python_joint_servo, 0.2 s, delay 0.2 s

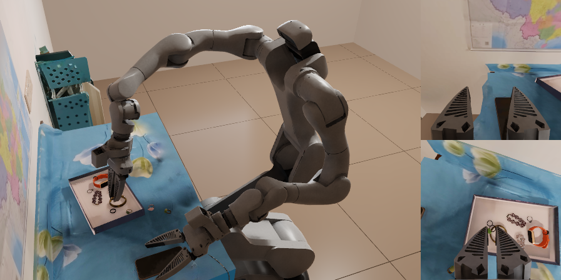R joints 28 -8 -118 -51 145 -57 -32, 489 -20 65, 23 7 -97, 35 -94 2, 22. L joints 91 5 -17 -136 -7 48 -12, 423 336 96, 93 0 -38, 0 -100 0, 119. Base. Camera 525 1131 1060, -27 -78 -56, -95 33 0
right.servo_j([0.490, -0.136, -2.054, -0.887, 2.537, -0.990, -0.567])
right.gripper.move(0.022)
left.servo_j([1.592, 0.090, -0.300, -2.367, -0.123, 0.835, -0.207])
left.gripper.move(0.119)
base.move(0.000, 0.000, 0.000)

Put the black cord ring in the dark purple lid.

right.servo_j([0.477, -0.131, -2.055, -0.887, 2.424, -0.949, -0.467])
right.gripper.move(0.018)
